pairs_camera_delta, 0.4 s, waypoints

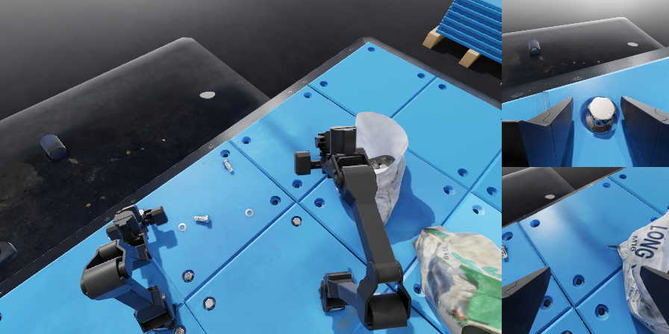R 207 -32 827, -5 -24 97, 100 -8 3, 86. L -398 164 1001, -33 -38 86, 92 -34 20, 45. Camera 944, -2 -54 -84

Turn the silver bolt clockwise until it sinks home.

R: position x=+0 y=+0 z=+0 | L: position x=+1 y=-4 z=-5 rotation rx=-7.3 ry=+10.8 rz=-21.6 grip=-1
